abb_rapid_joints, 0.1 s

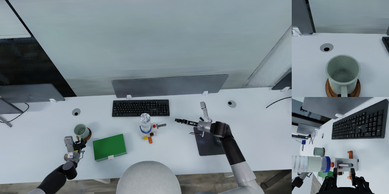R joints 20 60 -19 -91 122 55 -3, 482 -210 179, 43 80 -42, 11 -51 -85, 29. L joints -11 91 57 -109 -88 -15 21, 420 452 65, 84 7 -54, 9 -100 0, 12. Camera 55 -5 1252, 50 0 -87, -4 -100 -2
T_ROB_R: MoveAbsJ [19.9,59.9,-19.2,-90.5,122.0,55.1,-3.0], vmax, fine, tool0;
T_ROB_R: g_MoveTo 28.9;
T_ROB_L: MoveAbsJ [-10.8,90.7,57.1,-108.7,-88.5,-15.1,21.0], vmax, fine, tool0;
T_ROB_L: g_MoveTo 12.4;

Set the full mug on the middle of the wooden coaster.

T_ROB_R: g_MoveTo 30.0;
T_ROB_L: MoveAbsJ [-10.8,90.5,57.2,-108.6,-88.4,-15.1,21.0], vmax, fine, tool0;
T_ROB_L: g_MoveTo 33.9;
